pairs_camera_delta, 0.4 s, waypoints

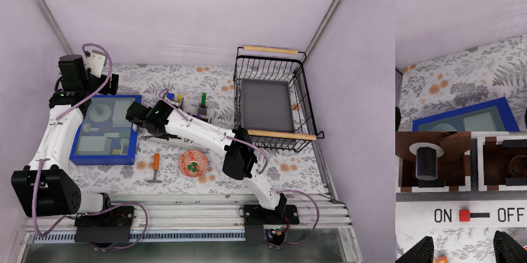R -109 -19 891, 6 -3 100, 97 22 -5, 44. L -332 -203 828, 3 -53 85, 96 25 12, 94. Camera 937, 4 -50 -87

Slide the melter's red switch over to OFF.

R: position x=-2 y=+14 z=+4 rotation rx=+2.7 ry=+3.0 rz=-1.0 grip=-1 | L: position x=+0 y=+0 z=+0
